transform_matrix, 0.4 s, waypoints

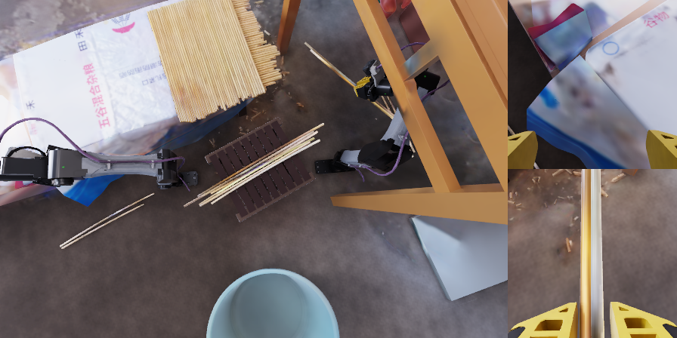R 278 -424 279, 50 51 -70, 72 -69 1, 16. L 41 658 389, 25 74 -62, 94 -33 -1, 65. Camera -114 26 1028, 13 -1 -99, -9 -100 0
right matrix: 0.485 0.721 0.495 0.278 0.510 -0.693 0.509 -0.424 0.710 0.006 -0.704 0.279; gripper: 0.016
left matrix: 0.213 0.944 0.251 0.041 0.581 -0.329 0.745 0.658 0.786 -0.013 -0.618 0.389; gripper: 0.065

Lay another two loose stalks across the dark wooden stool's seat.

right matrix: 0.214 0.927 0.307 0.240 0.521 -0.374 0.767 -0.269 0.826 -0.004 -0.563 0.360; gripper: 0.000
left matrix: 0.021 0.999 0.050 -0.084 0.574 -0.053 0.817 0.733 0.818 0.011 -0.575 0.316
